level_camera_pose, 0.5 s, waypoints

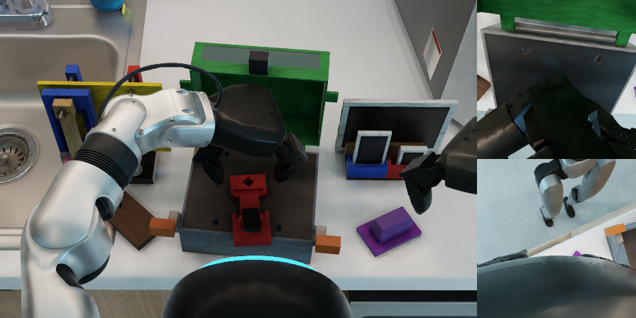R 210 607 366, -21 95 -24, -90 -10 42, 54, tips -43 49 123, -42 111 117, -61 44 48. L 4 672 466, -1 97 -25, 100 1 1, 59, tips 42 51 124, 45 118 118, 60 45 48. Camera 757, -1 81 59, 100 2 0
R553652342479595476410490542054t500500500i500500500m500500500 L501668367499597475600501501059t500500500i500500500m500500500

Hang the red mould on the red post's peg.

R553652342479595476410490542060t500501500 L500672366498597474600502501065t500501500i500499500
